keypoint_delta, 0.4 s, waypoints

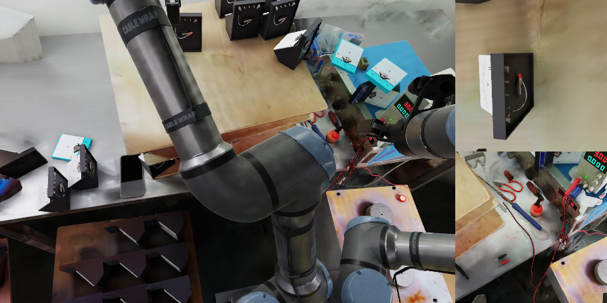R 386 544 320, 17 88 44, 94 -2 -33, 88. L -87 539 665, -2 97 24, 10 24 -97, 87. Camera 1027, 8 89 45, 100 -9 0

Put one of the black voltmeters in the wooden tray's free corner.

R500500500 L526579566500495480500511483
